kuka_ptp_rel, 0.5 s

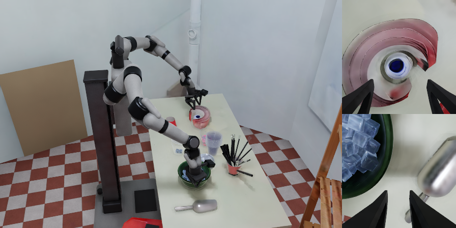R joints -49 79 -69 -86 47 41 -33, 326 -481 90, 4 5 -100, 43 -90 -3, 26. L joints -67 46 -83 -91 71 38 -3, 456 161 126, 28 -25 -93, -66 -75 0, 66. Camera 63 -1591 1285, 11 82 -56, 99 -13 0

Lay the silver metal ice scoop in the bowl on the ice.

R: PTP_REL {A1 1.95, A2 1.61, A3 2.77, A4 8.80, A5 14.93, A6 6.94, A7 6.38}
R: GRIP(26.8)
